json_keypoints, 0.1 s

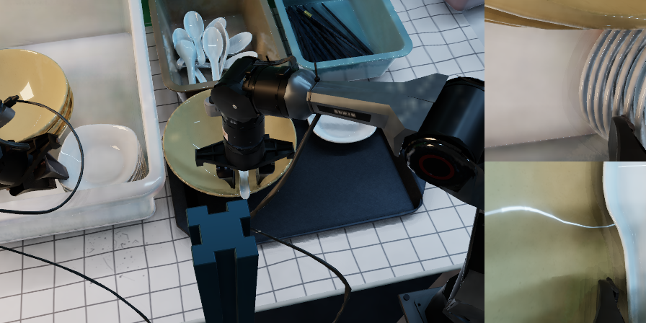R 260 -42 70, 2 -2 -100, -13 -99 2, 33. L 304 247 100, 20 -45 -87, 12 -87 48, 20. Camera -148 48 763, 53 -11 -84, -20 -98 0
{"right": {"points": [257.2, -39.8, 190.1, 263.1, -15.9, 69.6, 256.1, -68.7, 70.6]}, "left": {"points": [279.7, 301.2, 204.4, 306.4, 229.2, 110.1, 301.4, 264.2, 90.6]}}

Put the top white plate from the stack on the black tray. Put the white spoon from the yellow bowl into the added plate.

{"right": {"points": [257.2, -39.8, 190.1, 260.9, -32.4, 69.9, 258.3, -52.2, 70.3]}, "left": {"points": [279.8, 301.4, 204.6, 305.3, 238.1, 105.4, 302.8, 255.4, 95.7]}}
